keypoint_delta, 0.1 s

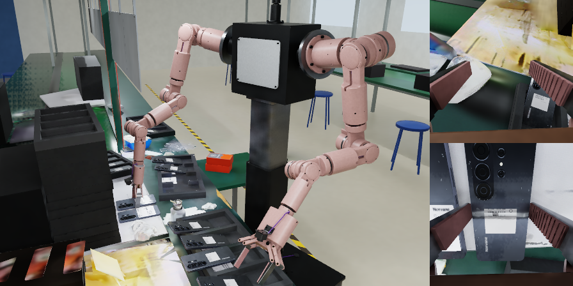R -351 825 1484, -13 99 -4, -34 -1 94, 78. L 82 657 799, -56 68 -48, -64 2 77, 81. Base. Camera 849, 0 34 94, 100 0 0

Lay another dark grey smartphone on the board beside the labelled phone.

R500499499500500496497501505 L500500500500500500500500500 B500500500
